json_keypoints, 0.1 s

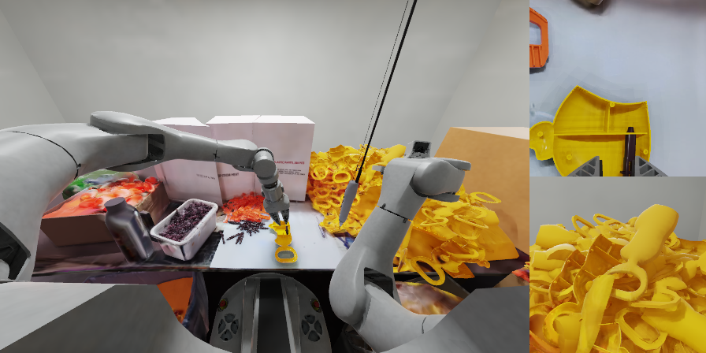R 318 -491 308, 83 -45 -34, -48 -88 0, 119. L 274 -54 71, 18 -25 -95, 3 -96 26, 19. Base. Camera -241 24 573, 89 0 -46, 1 -100 0
{"right": {"points": [219.2, -437.4, 349.3, 351.2, -430.0, 307.9, 285.3, -552.0, 308.2]}, "left": {"points": [251.9, -24.1, 185.2, 274.5, -73.2, 76.2, 273.1, -35.2, 65.9]}, "base": [0.0, 0.0, 0.000]}

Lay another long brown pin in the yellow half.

{"right": {"points": [219.0, -437.5, 349.2, 351.1, -429.9, 307.9, 285.4, -552.0, 308.2]}, "left": {"points": [249.2, 0.0, 197.2, 267.2, -52.5, 88.2, 270.3, -6.8, 76.9]}, "base": [-0.1, 0.1, 0.000]}
